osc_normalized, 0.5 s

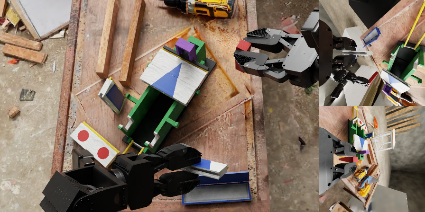R 469 -218 163, 70 57 -42, 63 -77 0, 22. L 266 -39 169, 4 -76 -65, 78 -38 49, 15. Camera 141 -52 849, 36 5 -93, -29 -94 -17

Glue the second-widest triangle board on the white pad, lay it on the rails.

[0.000, 0.000, 0.000, 0.000, 0.000, 0.000, 0.86, 0.252, 0.134, 0.009, -0.334, -0.401, -0.147, 0.82]
